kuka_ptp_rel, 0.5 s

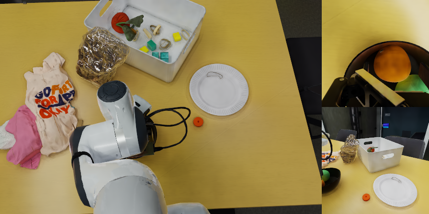R joints 3 -33 10 -169 6 131 9, 275 53 75, -11 -4 -99, 5 100 -5, 78. Camera -2 -5 1014, 40 -5 -92, -14 -99 0

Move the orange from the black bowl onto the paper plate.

PTP_REL {A1 0.14, A2 2.08, A3 -0.06, A4 -0.74, A5 0.12, A6 2.98, A7 -0.36}
GRIP(78.2)
